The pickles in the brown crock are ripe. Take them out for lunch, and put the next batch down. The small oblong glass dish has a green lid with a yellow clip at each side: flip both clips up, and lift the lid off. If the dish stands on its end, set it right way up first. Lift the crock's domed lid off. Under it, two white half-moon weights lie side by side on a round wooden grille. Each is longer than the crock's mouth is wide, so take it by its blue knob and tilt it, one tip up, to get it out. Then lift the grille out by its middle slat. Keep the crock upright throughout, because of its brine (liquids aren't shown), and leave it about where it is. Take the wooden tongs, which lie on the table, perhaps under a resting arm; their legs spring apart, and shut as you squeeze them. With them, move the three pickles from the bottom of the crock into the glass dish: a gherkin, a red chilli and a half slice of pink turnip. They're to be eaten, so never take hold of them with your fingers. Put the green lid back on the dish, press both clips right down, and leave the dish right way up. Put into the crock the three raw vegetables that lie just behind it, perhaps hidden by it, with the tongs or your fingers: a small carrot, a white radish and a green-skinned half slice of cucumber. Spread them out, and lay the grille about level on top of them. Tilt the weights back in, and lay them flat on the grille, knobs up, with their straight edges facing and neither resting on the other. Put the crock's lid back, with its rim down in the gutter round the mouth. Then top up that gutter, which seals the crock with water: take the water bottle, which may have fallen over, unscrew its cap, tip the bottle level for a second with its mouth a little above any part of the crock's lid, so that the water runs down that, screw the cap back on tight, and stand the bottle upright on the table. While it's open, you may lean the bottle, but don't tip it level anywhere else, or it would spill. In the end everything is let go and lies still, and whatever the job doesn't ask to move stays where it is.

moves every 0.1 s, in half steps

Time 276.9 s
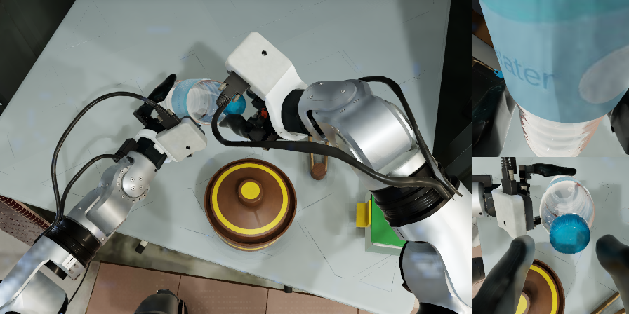C565 R499615325443566548561495579045e547592270 L481639347544511589556574463062e439626268

R493512513
R495512511
R497510508
R497508508
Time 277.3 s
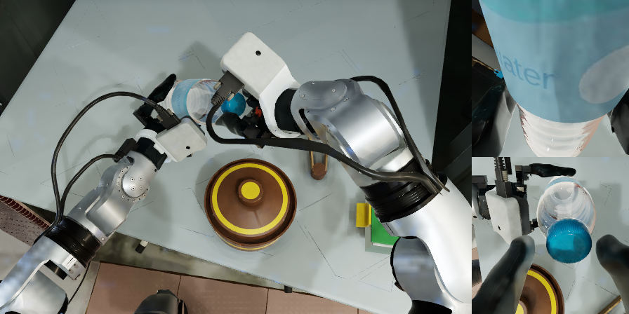C565 R498617327443566549561495579045e545592271 L481639347543511589556574463062e439626268

R495508509
R497506506502500498460
R500504504502500498460
R502502500502500500469
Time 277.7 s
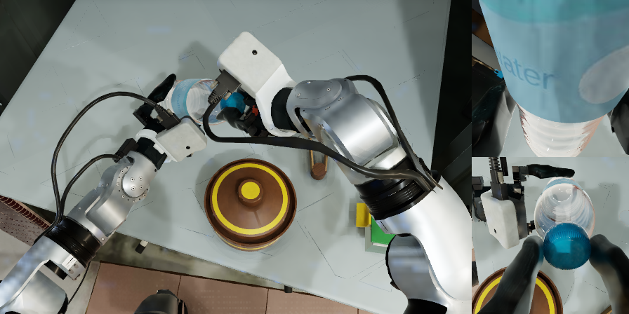C565 R497618328443566549561494579032e544593271 L481639347543511589556574464062e439626268

R502502500500500500469
R502500498500500500469
hold
hold
hold
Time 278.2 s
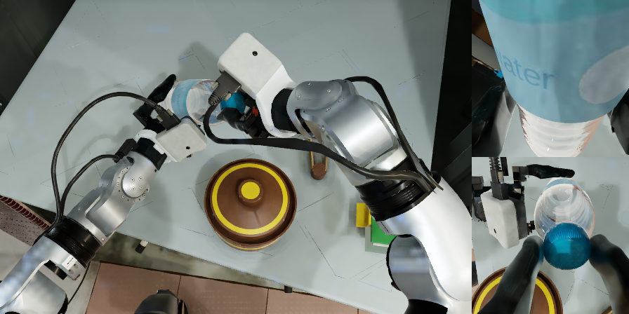C565 R497618328443566549561494579032e545593271 L481639347543511589556574463062e439626268

hold
R500500500522474479490
R500500502546448461490
R498500502564428444490
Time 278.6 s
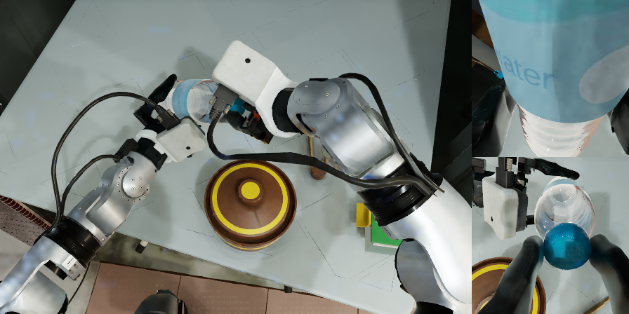C565 R498618328443566549544475586032e546592270 L482639347544511589556574463062e439626268

R496500500568424442490
R496500500568424442490
R496500498568422442490
R496500498566422440490
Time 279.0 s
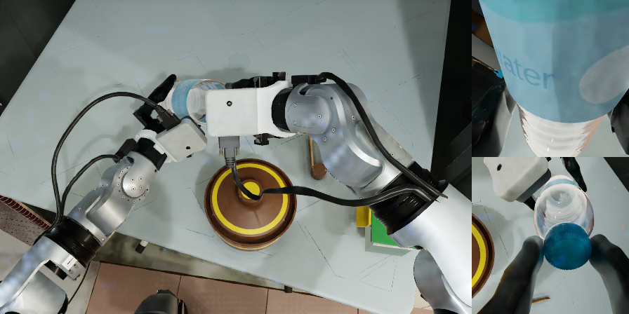C565 R498618328443566549490435575032e549591269 L481639347543511589556574463062e439626268

R496502496566422440490
R498500496544448461490
R497500494520474482490
R501496494504492496490
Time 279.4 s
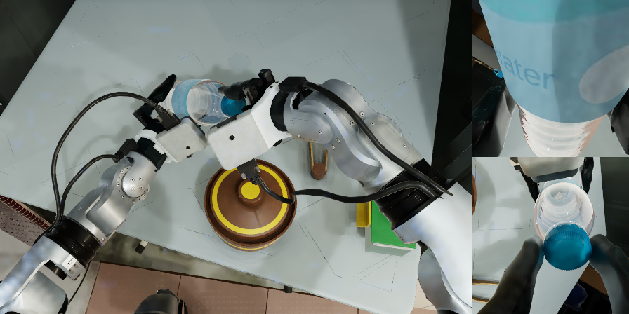C565 R498617328443566550457425551032e549590268 L481639347543511589556574463062e439626268

R505492491
R505492491
R505492491
R505490491
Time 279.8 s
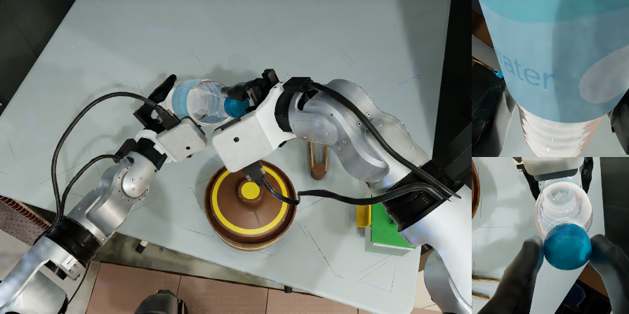C565 R499616327443566549456425550032e550589267 L481639347544511589556574463062e439626268

R505490491
R507490489
R505486489
R505486491
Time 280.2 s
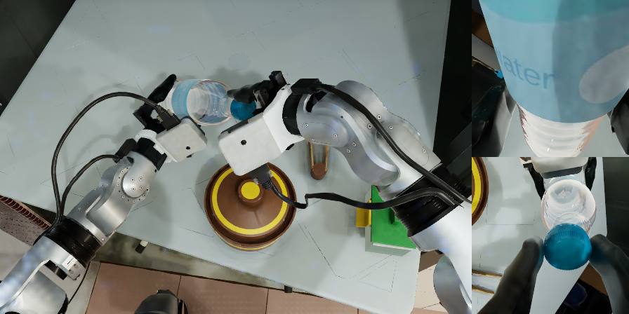C565 R501615326444567549455426551032e552589266 L481639347543511589556574464062e439626268

R500488496
R496490496
R494492499
R494492499
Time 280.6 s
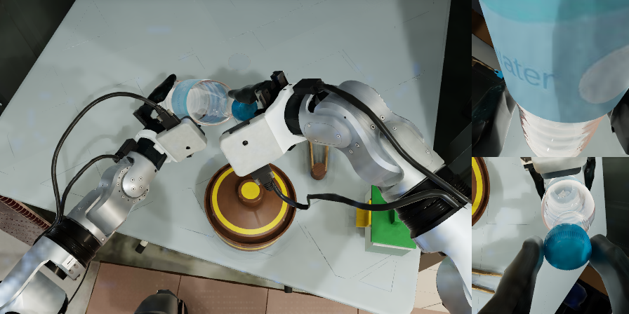C565 R501615325444567549455426551032e552589266 L481639347543511589556574464062e439626268

R496492498
R496492498
R496494500
hold
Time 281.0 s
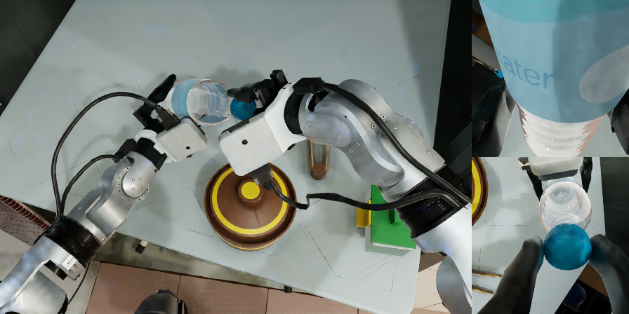C565 R501614325443567549456426550032e552588266 L481639347543511589556574464062e439626267

hold
hold
hold
R505490493 L494500487511500511490
R513480486 L487500473521500522490
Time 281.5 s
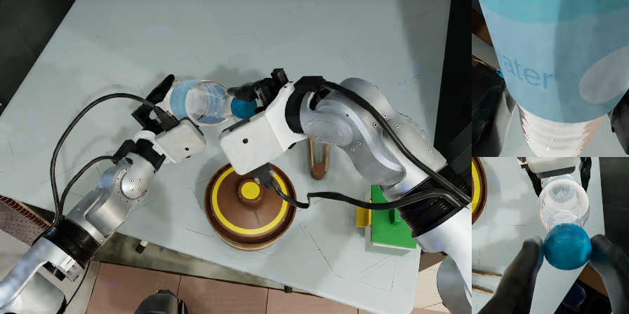C565 R501613325443566549456426550032e552588265 L480639346542510590554577466062e438626267

R518472482 L487498461528502531490
R518472482 L491494455530502533490
R511484489 L495486454530502533490
R503494494 L497480454530500533490
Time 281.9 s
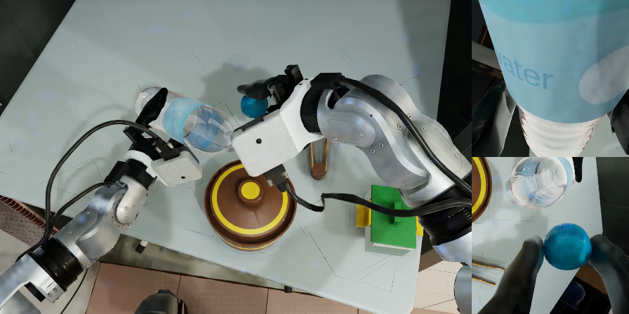C565 R504608322443566549456425550032e554586263 L477638339542503591537591480062e432627262

L501486470521500522490
L498484482521500522490
L495480489523500526490
L495478491526500529490
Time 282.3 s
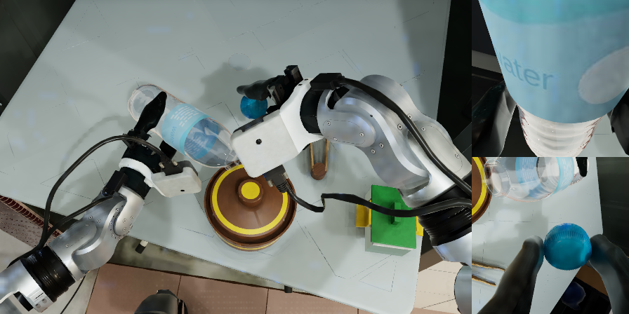C565 R504608322443566548456425550032e554586263 L477634336542497591523597493062e429626261

L499478492523500528490
L500480496521500524490
L498480496518500520490
L500482498518500518490
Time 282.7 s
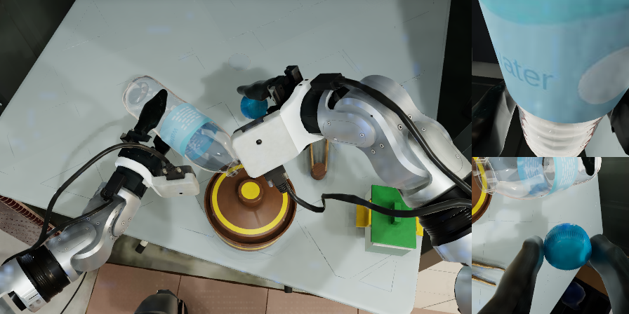C565 R504608322443566549456426550032e554586263 L476631336543493590511599503062e428624261

L500482498518500518490
L500484498516500516490
L498490498511500511490
L500494498505500506490
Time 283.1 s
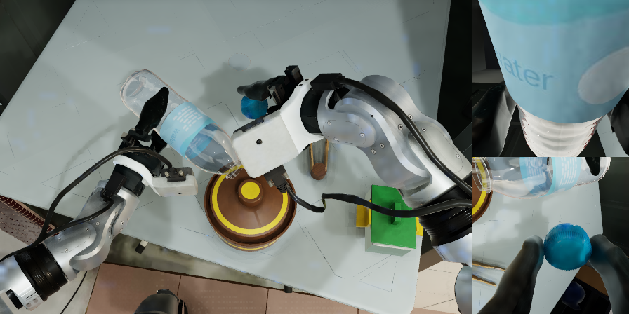C565 R504608322443566549456425550032e554586263 L476629335544489589502599512062e427623262

hold
hold
hold
hold
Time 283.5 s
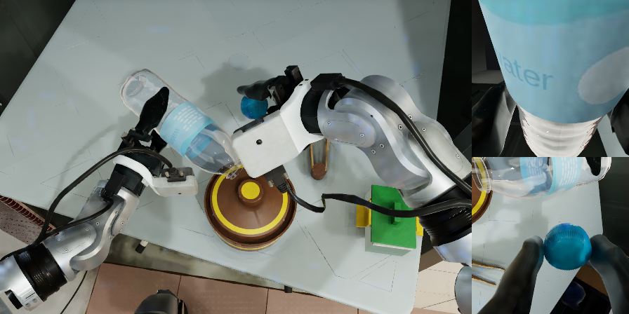C565 R504608322443566549456425550032e554586263 L476628335544489589501599512062e427623262

hold
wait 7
L500514500491500489490
L500524500479500476490
L500532502472500467490
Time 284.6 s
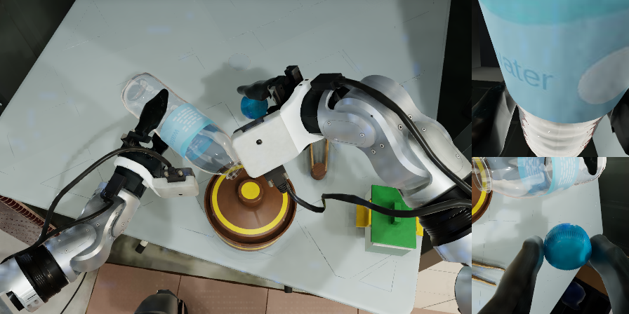C565 R504608322443566549456426550032e554586263 L476630335543491590508600506062e428624261

L502534504470500465490
L505534507470500463490
L507532509468500463490
L508530521468500463490
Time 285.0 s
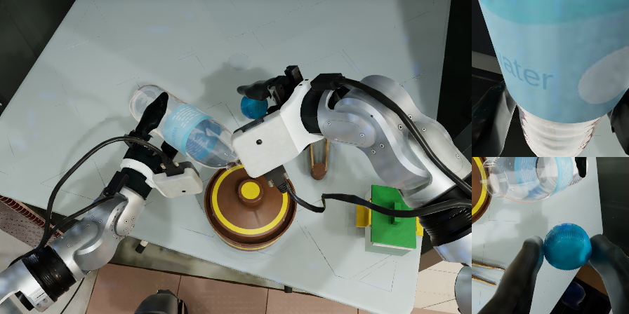C565 R504608322443566549456426550032e554586263 L477636337542498591528595489062e430626261

L508528531468500465490
L507518525479500476490
R496506502 L507510523481500478490
R494510505 L511506523481502478490
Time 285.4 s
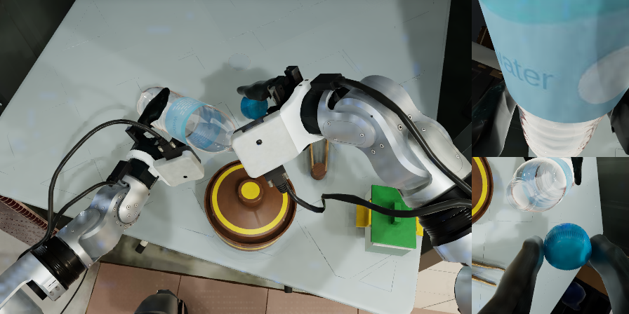C565 R504609322443566548456425550032e554586263 L478639341542505591541588477062e433626263

R493512507 L513504525481502476490
R497510506 L508504517488500483490
R497510506 L508502513488500485490
R497510506 L510498513488502485490
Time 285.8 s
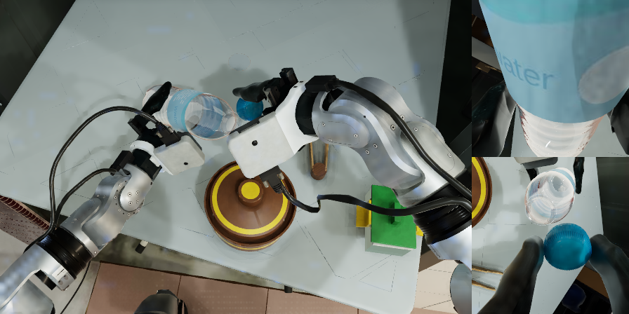C565 R503610323442566548456425550032e554587264 L479640344542508590548582470062e436626266

R497510506 L514496515488502483490
R497510506 L514496517488502483490
R497510506 L514498517488502483490
R496508504 L509498511492500487490
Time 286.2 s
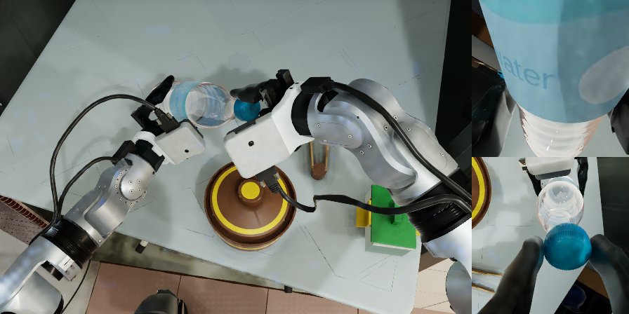C565 R502612323442566548456425550032e553588264 L480640347543511590554576465062e438626267

R500504504 L508498503495500493490
L508496501
L508496499
L508494499
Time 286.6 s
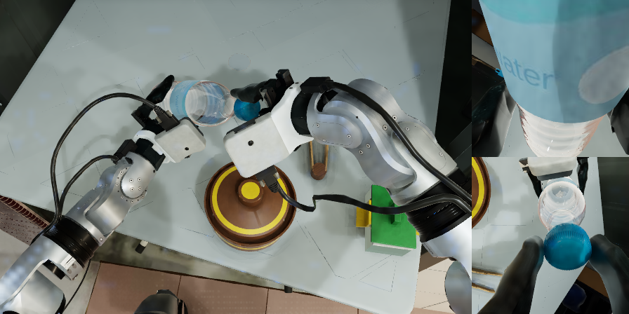C565 R502612324442566548456425550032e553588264 L481640347543512590555575464062e438626268

L508494499
L506496501
L504498500
hold
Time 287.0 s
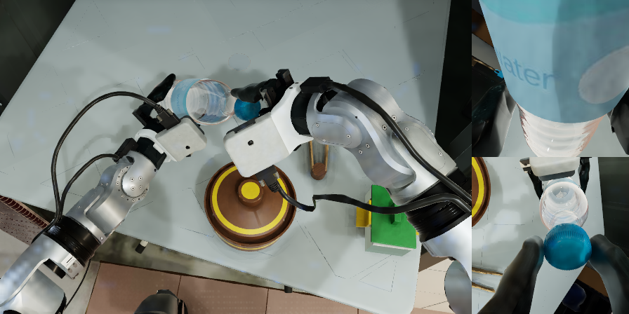C565 R502612324443566548456425550032e553588265 L481639347543511590556575464062e439626268

hold
hold
R495510509
R490518519500498502490
R492516517
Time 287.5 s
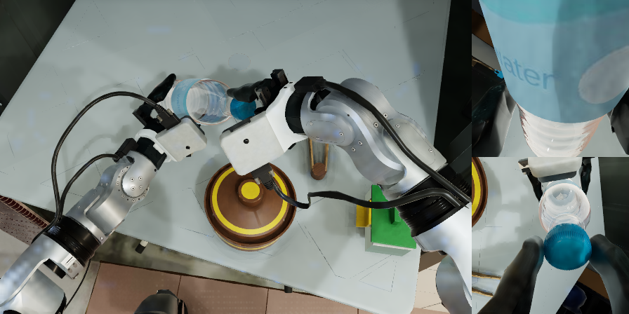C565 R501614325442566548456425550032e552589266 L481639347543511589556574464062e439626268

R497510512
R493510511
R487512512
R489512511
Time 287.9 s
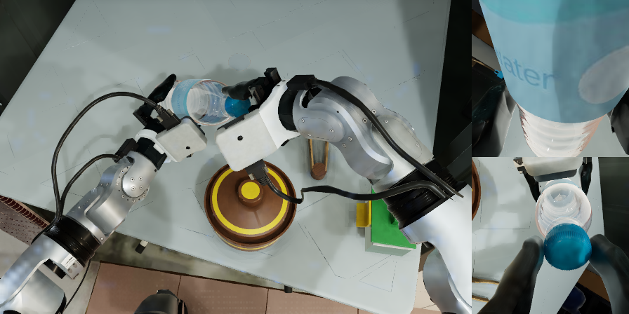C565 R499616327441566548456425550032e550590268 L481639347544511589556574463062e439626268

R497508506
R497506506
R495508507
R493510509
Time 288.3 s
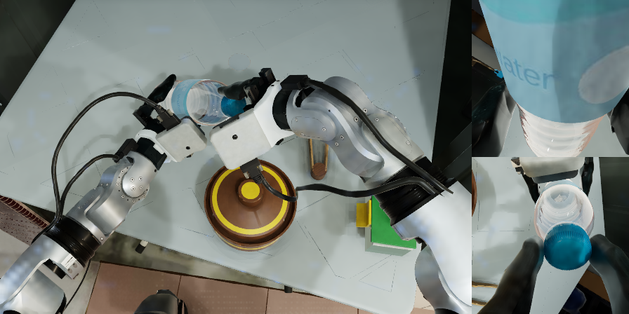C565 R498618328442566547456425550032e548591269 L481640347543512589556574463062e439626268

R493510509
R495508507 L504496502
R496504504 L506492499
L510490499
